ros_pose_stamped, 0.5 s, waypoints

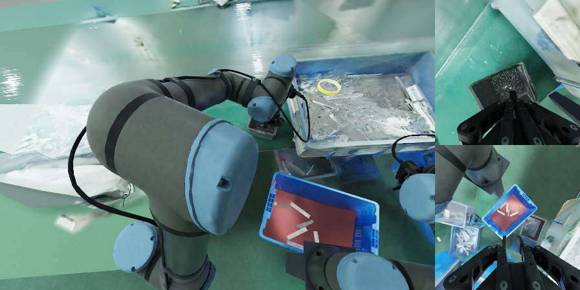R 229 -426 168, -1 1 -100, 83 55 0, 29. L 498 -56 47, 1 0 -100, -58 -82 0, 2. Camera 27 32 775, 44 12 -89, 13 -99 -7
right_pose: {position: {x: 0.2286, y: -0.4264, z: 0.1676}, orientation: {x: -0.473, y: -0.881, z: -0.002, w: 0.004}}
right_gripper: {position: 0.0289}
left_pose: {position: {x: 0.4984, y: -0.0563, z: 0.0467}, orientation: {x: -0.953, y: 0.303, z: -0.003, w: 0.001}}
left_gripper: {position: 0.0015}

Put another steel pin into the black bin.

right_pose: {position: {x: 0.2286, y: -0.4264, z: 0.1677}, orientation: {x: -0.473, y: -0.881, z: -0.002, w: 0.004}}
right_gripper: {position: 0.0284}
left_pose: {position: {x: 0.4984, y: -0.0562, z: 0.0434}, orientation: {x: -0.953, y: 0.303, z: 0.000, w: 0.001}}
left_gripper: {position: 0.0178}
